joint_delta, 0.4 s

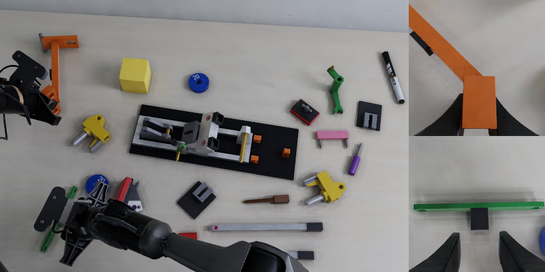R joints 72 136 -107 6 30 -8, 180 270 54, 15 56 -81, 97 -25 0, 34. L joints 22 117 -73 -39 38 80, 442 386 56, 44 -23 -87, -49 -87 -2, 18. Camera -1 -14 951, 40 4 -91, 10 -99 0

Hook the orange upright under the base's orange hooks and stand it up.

R500500500500500500501 L497503494503500498482
